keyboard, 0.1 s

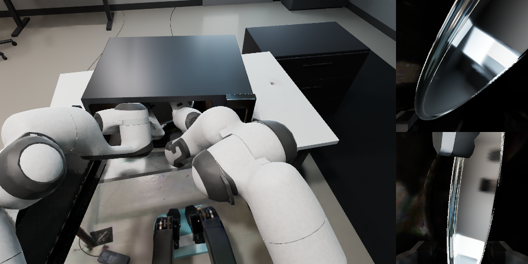R -86 727 765, -27 60 75, -37 -79 50, 48. L -169 700 739, 55 51 67, -53 -41 74, 78. Camera 854, 0 74 68, 100 0 0

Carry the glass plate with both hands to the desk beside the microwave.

R> a1 f1 w2 z2 L> a1
